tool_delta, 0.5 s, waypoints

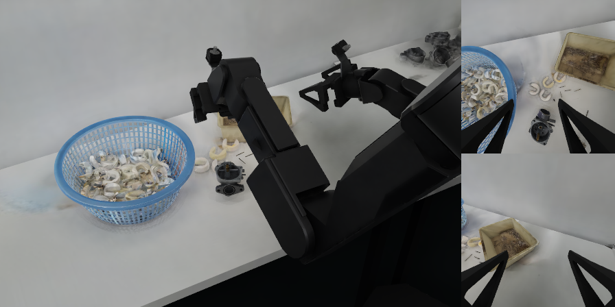R 201 725 1138, -74 35 57, 61 -1 79, 99. L -36 695 968, -30 86 42, 92 14 37, 72. Camera 839, 0 64 77, 100 0 0

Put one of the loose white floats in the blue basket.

L513528542484478530492
